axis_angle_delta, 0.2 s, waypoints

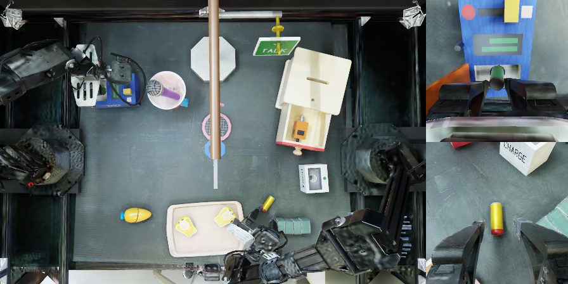R -147 -151 43, 67 -49 -57, -58 -81 1, 33. L 201 315 78, -5 6 -100, -100 -5 5, 17. Camera 19 -3 861, 4 0 -100, 0 -100 0

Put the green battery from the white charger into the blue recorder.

right position: -0.1 0.2 0.3; rotation: 0.99 -0.03 -0.16 0.8; gripper: 3.4
left gripper: 1.0
